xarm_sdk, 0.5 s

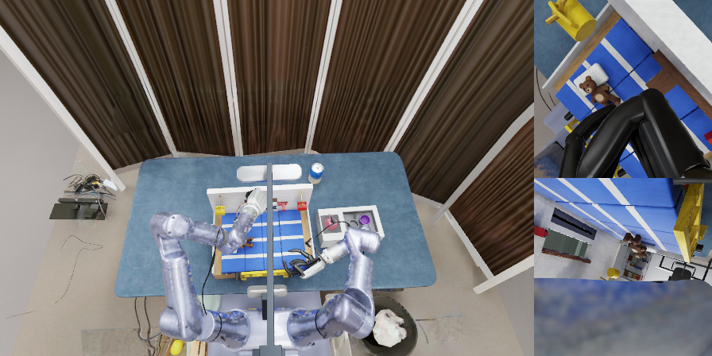R 251 -83 199, 56 79 -24, -81 48 -33, 38, tips -20 91 127, -33 121 145, -31 77 88, -46 80 76, -61 81 63. L 426 62 264, -5 27 -96, 72 -66 -22, 11, tips 16 95 109, 40 109 135, 32 81 73, 48 82 65, 64 82 55. Camera -92 9 1389, 51 -2 -86, -3 -100 0
right.set_servo_cartesian([251.5, -83.1, 198.9, -125.5, 66.1, -68.5])
right.set_gripper_position(306)
right.move_thumb(-19.5, 90.6, 126.5)
right.move_index(-32.8, 121.5, 145.4)
right.move_middle(-30.9, 77.4, 88.1)
right.move_ring(-46.2, 79.6, 75.6)
right.move_little(-61.2, 81.2, 63.5)
left.set_servo_cartesian([425.6, 62.5, 264.0, -167.0, -9.3, 45.3])
left.set_gripper_position(86)
left.move_thumb(16.0, 95.2, 108.9)
left.move_index(40.2, 109.2, 135.1)
left.move_middle(31.9, 81.3, 73.4)
left.move_ring(48.4, 82.0, 65.2)
left.move_little(64.3, 82.1, 55.4)

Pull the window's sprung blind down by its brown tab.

right.set_servo_cartesian([304.0, -80.7, 200.7, -137.5, 72.3, -91.1])
right.set_gripper_position(295)
right.move_middle(-30.8, 77.5, 88.0)
right.move_little(-61.1, 81.3, 63.4)
left.set_servo_cartesian([441.3, 61.0, 247.7, -172.9, -17.8, 38.8])
left.set_gripper_position(89)
left.move_middle(31.8, 81.4, 73.3)
